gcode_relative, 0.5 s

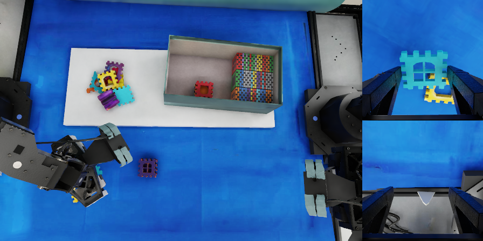R -162 -345 125, 0 -2 -100, 100 -1 0, 58. L -137 198 43, 0 0 -100, -84 -55 0, 47. Camera -130 10 655, 20 -5 -98, 1 -100 6

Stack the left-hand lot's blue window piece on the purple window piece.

T1 G91 G1 X0.0 Y0.0 Z0.0 A0.0 B0.0 C0.0 S58.1
T2 G91 G1 X2.4 Y-66.4 Z35.5 A-0.6 B0.0 C-16.0 S39.7
